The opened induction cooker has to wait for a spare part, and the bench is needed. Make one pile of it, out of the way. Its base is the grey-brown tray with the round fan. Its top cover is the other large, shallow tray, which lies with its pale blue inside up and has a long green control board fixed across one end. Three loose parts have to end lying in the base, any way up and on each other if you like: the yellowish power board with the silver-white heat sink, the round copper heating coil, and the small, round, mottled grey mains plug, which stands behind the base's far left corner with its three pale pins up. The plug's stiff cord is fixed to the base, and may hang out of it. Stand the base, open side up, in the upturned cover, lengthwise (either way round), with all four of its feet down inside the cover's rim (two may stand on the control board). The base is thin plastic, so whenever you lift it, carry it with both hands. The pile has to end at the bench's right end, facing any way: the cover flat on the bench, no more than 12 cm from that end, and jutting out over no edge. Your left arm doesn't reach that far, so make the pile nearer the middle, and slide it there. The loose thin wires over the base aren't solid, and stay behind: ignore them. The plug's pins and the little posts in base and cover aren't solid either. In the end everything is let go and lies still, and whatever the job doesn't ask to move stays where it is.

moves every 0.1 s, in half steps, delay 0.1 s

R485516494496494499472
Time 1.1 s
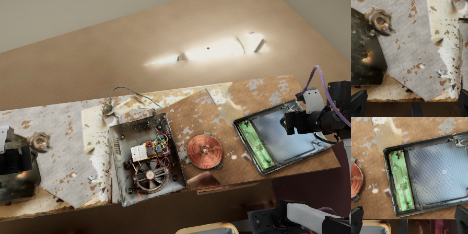C562 R595663333493587549599500514090 L377664300494589546599500513090

R472534488494490498472
R455552482491484495485
R448554479493482494500
R445550481497482495500
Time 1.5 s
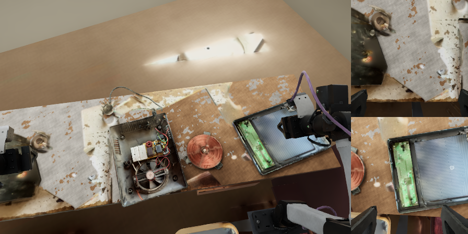C562 R589671330491590542597500522063 L377664300494589546599500513090

R447552483497482495500
R448552484497484495500
R448554486497484495500
R448554486497484495500
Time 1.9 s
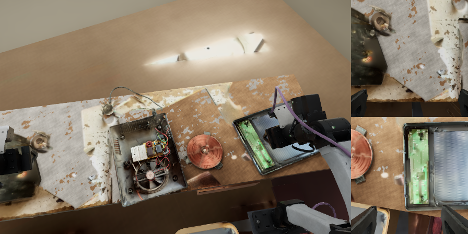C562 R581680326489593536595499533063 L377664300494589546599500513090

R446554485497484495500
R445552487497484495500
R445554487495484496500
R445558487495484496500
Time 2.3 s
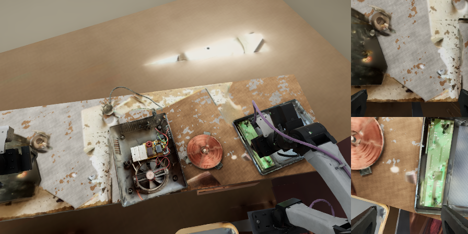C562 R571691321487595529589498545063 L377664300494589546599500513090

R445564487493484496500
R444564487493484496500
R444562487493484496500
R442564486493484496500
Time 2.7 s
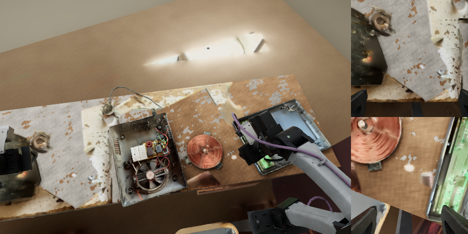C562 R562702317487597522584499555063 L377664300494589546599500513090

R442564486493482496500
R444566487493484496500
R447564490495488496500
R462546494498494499500
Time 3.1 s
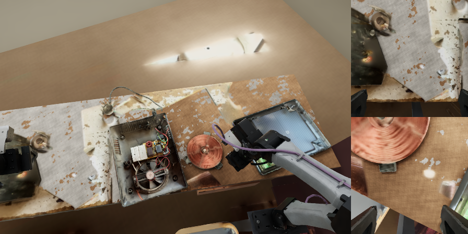C562 R555712314488598516578499562063 L377664300494589546599500513090

R468542497500496500500
R471538498
R472540496498498499500
R476536496
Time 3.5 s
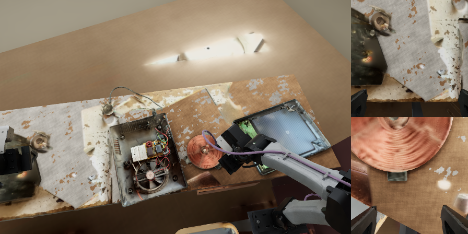C562 R550719313488598514576500565063 L377664300494589546599500513090

R482530499
R484526498
R486524496
R489522495
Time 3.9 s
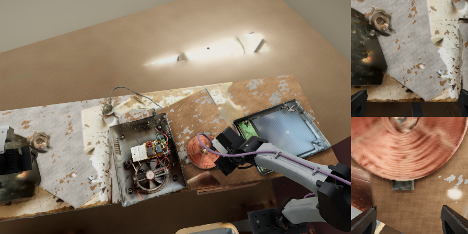C562 R547723313488598514576500565063 L377664300494589546599500513090

R491520495
R493522494
R493520494
R495516495
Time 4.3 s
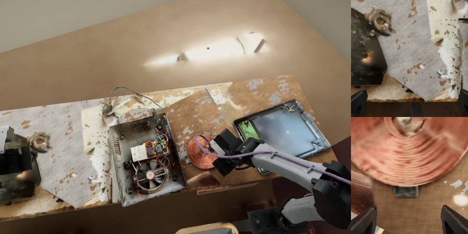C562 R545726313487598514576501565063 L377664300494589546599500513090

R499510496
R501506496
R504506495
R504506495
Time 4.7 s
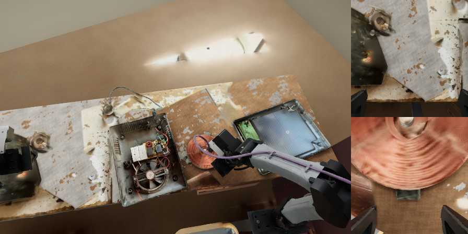C562 R544726313487598514576501565063 L377664300494589546599500513090

R504506495
R504506495
R503504497
hold
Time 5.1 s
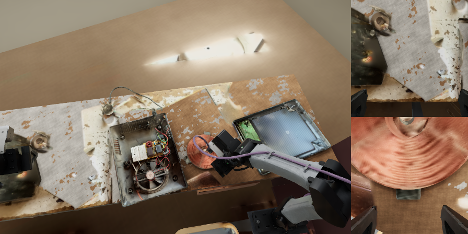C562 R545727313488598514576500565063 L377664300494589546599500513090

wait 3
R498518499
R498536499
R496544501
R492542506
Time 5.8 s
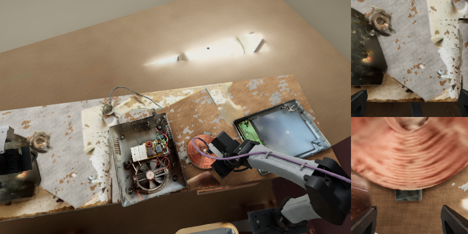C562 R546731311490599512576500565063 L377664300494589546599500513090

R484532514505500504500
R483528518507500506500
R486516515507500506460
R491508512505500505460
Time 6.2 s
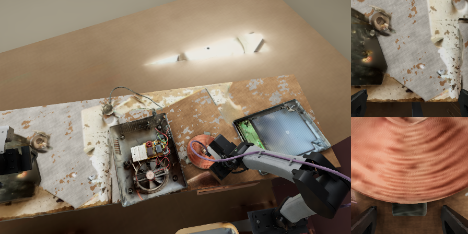C562 R545736312491599512576499565054 L377664300494589546599500513090

R494508509503500503460
R494508507501500502469
R494508507501500502469
R494508507503500503469
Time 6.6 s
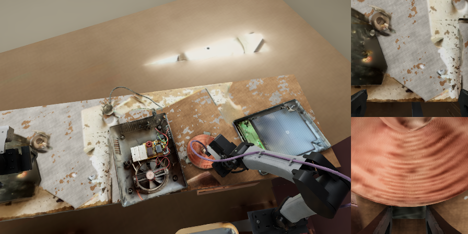C562 R545736312490599513576499565032 L377664300494589546599500513090

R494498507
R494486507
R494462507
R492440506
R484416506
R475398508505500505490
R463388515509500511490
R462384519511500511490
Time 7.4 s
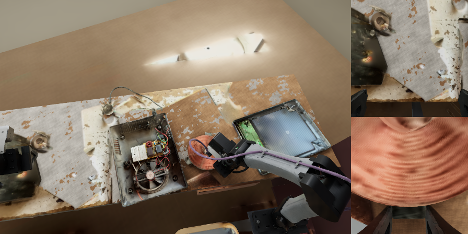C562 R544727310493599509575499566032 L377664300494589546599500513090

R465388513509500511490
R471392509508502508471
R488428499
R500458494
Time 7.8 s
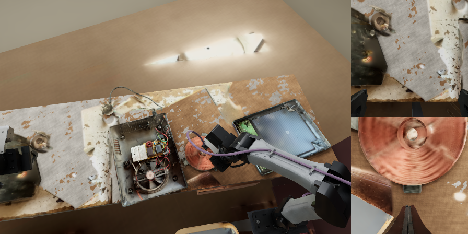C562 R539714312488598514575500566000 L377664300494589546599500513090

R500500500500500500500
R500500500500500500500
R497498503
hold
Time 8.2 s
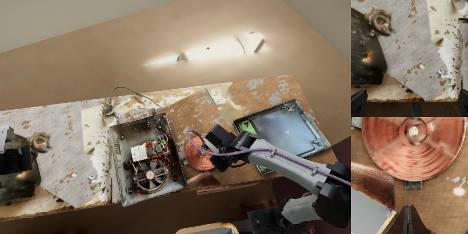C562 R539713311490599512575500566000 L377664300494589546599500513090

hold
R502516501501500502540
R506534500501500502540
R511554497501500502540
R510558503505500505523
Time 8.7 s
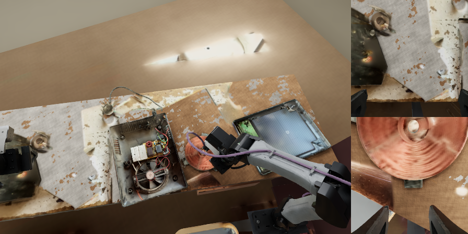C562 R541717310491599511575499566043 L377664300494589546599500513090

R502554509506500508516
R498548514508498508505
R491540518508498508500
R490534520508498508500
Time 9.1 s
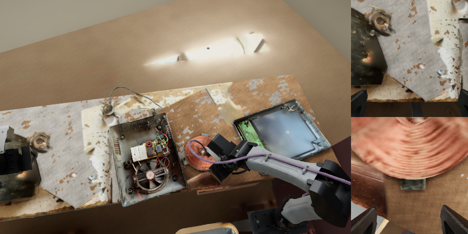C562 R543727308492599511575499566062 L377664300494589546599500513090

R488532522506498508500
R488530522507498506500
R488530520505498505500
R491530518505500505500
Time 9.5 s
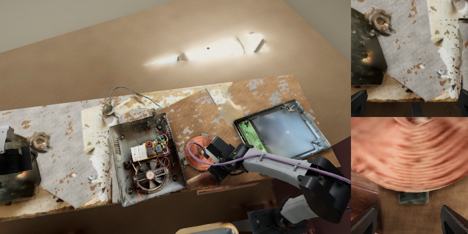C562 R542733309490599512575499566062 L377664300494589546599500513090

R491524518505500505500
R491520518505500505500
R493510517505500505500
R493508517505500505500
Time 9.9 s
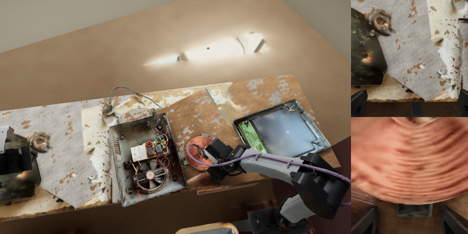C562 R542736309490599512575499566062 L377664300494589546599500513090

R493508517505498505460
R493508517505500505460
R497508512503500503460
R499508510501500502469
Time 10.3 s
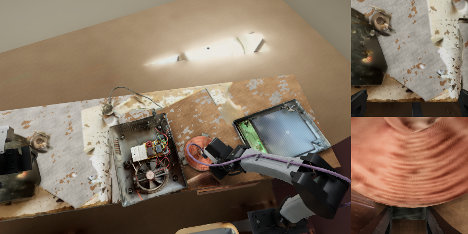C562 R541736310489598513575500566032 L377664300494589546599500513090

R499508510501500502469
R499508510501500502469
R499496510
R499482510
R499462510
R499444510
R497446510
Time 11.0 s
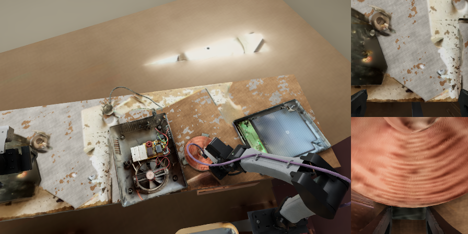C562 R542736310490599513575499566032 L377664300494589546599500513090

R495452511505500505490
R487458517508498508490
R482460522509498511490
R480460521509498511490
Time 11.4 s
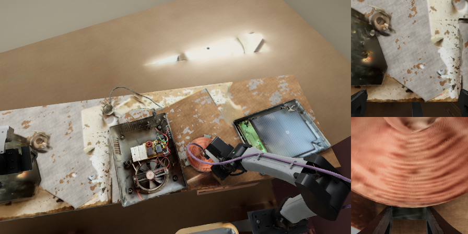C562 R544734308493599510575499566032 L377664300494589546599500513090

R479460523509498511490
R479464523509500511490
R482474520508500508490
R489488511505500505490
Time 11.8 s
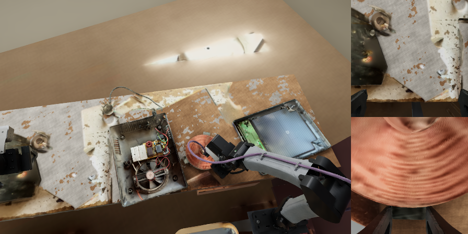C562 R542729311489599513575499566032 L377664300494589546599500513090

R495500503
hold
hold
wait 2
R496482501
